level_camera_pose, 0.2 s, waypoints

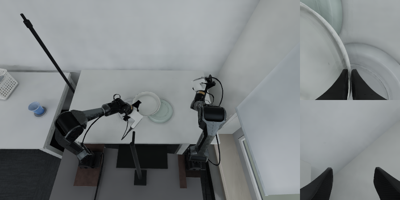R 363 764 639, 40 -1 91, 63 -73 -29, 49. L -76 882 457, 29 90 32, -61 43 -66, 3. Camera 964, 1 85 53, 100 -1 0
R591691410540499591563427471049 L481721364529590532439543434003

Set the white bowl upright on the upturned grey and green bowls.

R591691410540499591563427471050 L480723362526593528437538432000
